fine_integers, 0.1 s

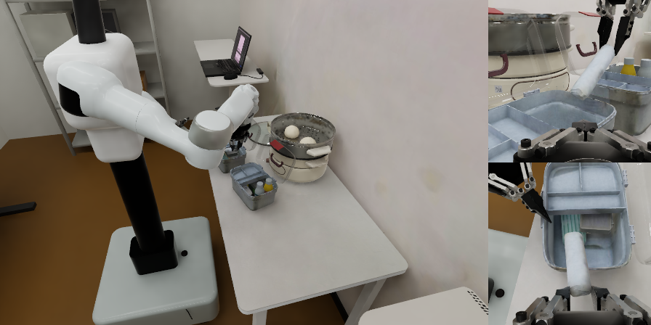R 427 41 168, -8 37 -92, 97 24 1, 25. L 355 147 98, 79 -58 -19, -59 -81 -1, 0. Camera 268 -931 822, 16 79 -59, 98 -20 0
42709,4052,16812,-17341,-22252,-3595,2516,35492,14664,9783,20513,-6766,16980,0

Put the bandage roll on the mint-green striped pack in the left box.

42488,4698,15802,-17227,-22312,-3735,1102,35481,14762,9494,20658,-6784,16891,0
